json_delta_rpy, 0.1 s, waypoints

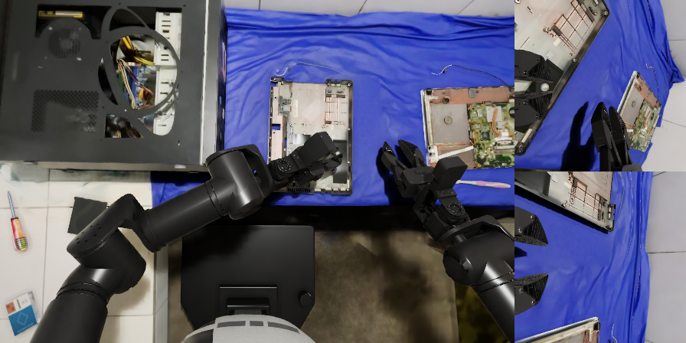R 445 -395 57, 78 11 -61, 14 -99 0, 36. L 417 -235 70, 30 -75 -58, -87 -47 16, 10. Camera 301 -1 843, 8 -3 -100, 1 -100 3

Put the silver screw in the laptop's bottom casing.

{"right": {"position": {"x": 0.1, "y": -0.2, "z": 0.2}, "rotation": {"roll": -0.1, "pitch": 0.1, "yaw": 0.0}, "grip": 0.40}, "left": {"position": {"x": 39.6, "y": 12.3, "z": -10.5}, "rotation": {"roll": 7.6, "pitch": -5.9, "yaw": -1.3}, "grip": 0.00}}
